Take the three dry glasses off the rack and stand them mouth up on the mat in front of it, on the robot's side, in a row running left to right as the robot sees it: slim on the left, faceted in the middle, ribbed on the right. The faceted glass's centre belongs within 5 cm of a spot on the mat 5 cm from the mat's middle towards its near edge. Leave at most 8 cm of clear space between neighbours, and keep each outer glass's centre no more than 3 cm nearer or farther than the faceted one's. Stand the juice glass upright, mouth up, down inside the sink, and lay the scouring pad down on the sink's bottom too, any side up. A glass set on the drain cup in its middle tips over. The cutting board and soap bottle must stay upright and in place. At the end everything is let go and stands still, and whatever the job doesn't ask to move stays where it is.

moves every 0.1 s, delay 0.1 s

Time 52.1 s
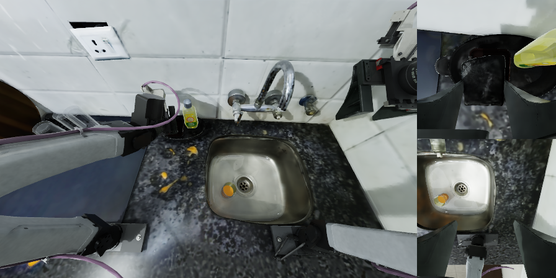C559 R590564305501591542600500499087 L456617334498560580600497505061

L513483474503512500500
L526482478505516500500
L537483483506520501500
L540485485507521502500
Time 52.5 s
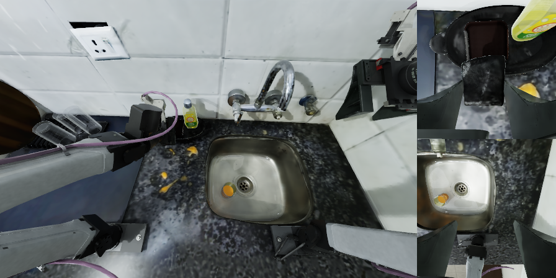C559 R590564305501591542600500499087 L457619324504564577600497498061

L542484489509522502500
L544482492510522501500
L544482493509522500500
L544485493508522499500
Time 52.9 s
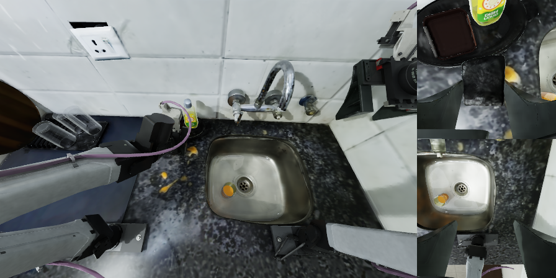C559 R590564305501591542600500499087 L472620316521563574596499473061

L545489492508522499500
L546491491507522499500
L546492490507523498500
L547491491507523498500
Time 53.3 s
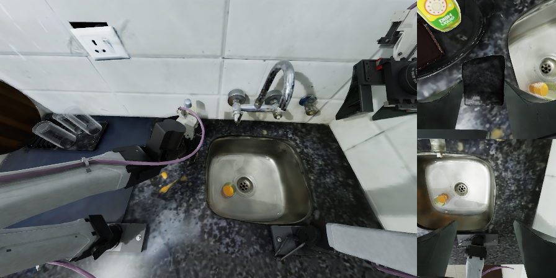C559 R590564305501591542600500499087 L484621312537562569588500453061

L548489491507523497500
L550488491507523497500
L552485495508522495500
L555482497508521494500
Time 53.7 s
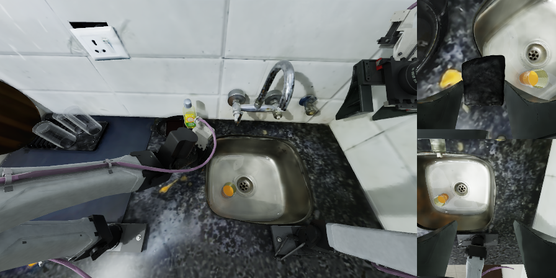C559 R590564305501591542600500499087 L496627305551563559576499435061

L556482500508519494500
L557484500508517494500
L556488502508514494500
L554491503507512495500
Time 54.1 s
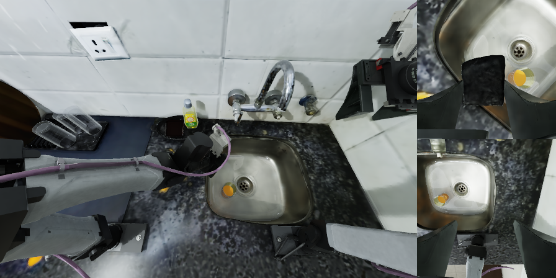C559 R590564305501591542600500499087 L509631301560564548564498423061

L552494505507509496500
L551495506507507495500
L550497508507505495500
L548500510506502496500
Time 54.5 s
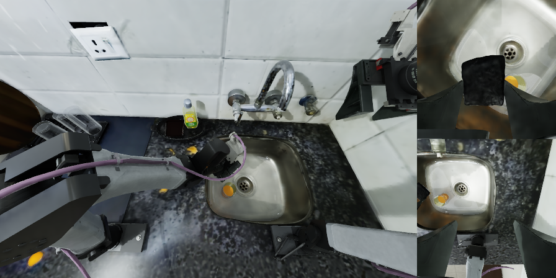C559 R590564305501591542600500499087 L519638298563565542557498418061

L547502512506500497500
L547503513505498496500
L545503513505497496500
L545505513505496496500
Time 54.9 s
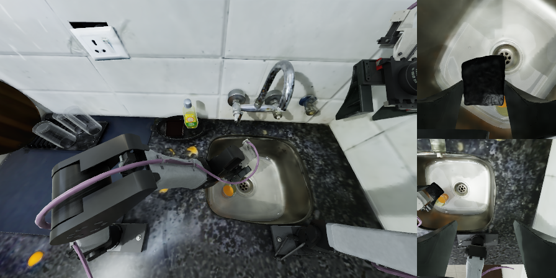C559 R590564305501591542600500499087 L530647297562568539554499416061

L544506512504496497500
L544507512504496498500
L544507512504496497500
L546506512504496497500
